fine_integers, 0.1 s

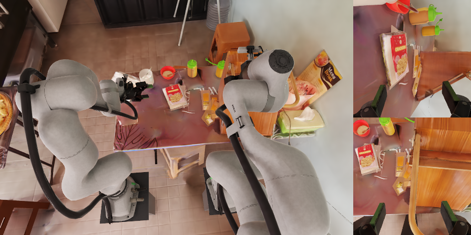R 344 -325 410, 49 1 -87, 1 -100 0, 85. L 529 100 138, 31 -86 -41, 10 -40 91, 85. Camera -182 -32 1103, 47 -1 -88, -7 -100 -2
34436,-32458,41047,-30336,-140,-7944,8547,52892,10016,13814,19758,3026,2512,8539

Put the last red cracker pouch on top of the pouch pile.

34436,-32458,41050,-30336,-140,-7945,8557,52943,9799,13721,19753,3000,2499,8557
